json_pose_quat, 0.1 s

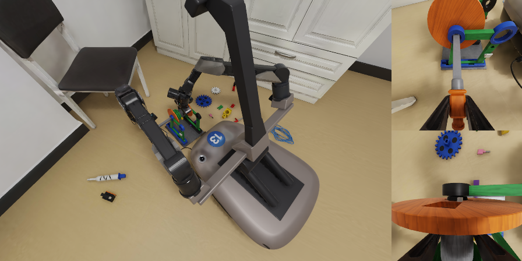R 380 -2 187, 25 1 -97, -97 6 -25, 46. L 396 212 188, -3 -36 -93, -100 7 0, 22. Camera -182 429 1061, 38 -38 -85, -71 -71 0
{"right": {"position": [0.380, -0.002, 0.187], "rotation": [0.093, -0.679, 0.724, -0.083], "gripper": 0.046}, "left": {"position": [0.396, 0.212, 0.188], "rotation": [0.134, 0.671, -0.719, 0.122], "gripper": 0.022}}

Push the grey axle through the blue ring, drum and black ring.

{"right": {"rotation": [0.093, -0.681, 0.722, -0.082], "gripper": 0.000}, "left": {"position": [0.394, 0.203, 0.188], "rotation": [0.134, 0.669, -0.720, 0.124], "gripper": 0.018}}
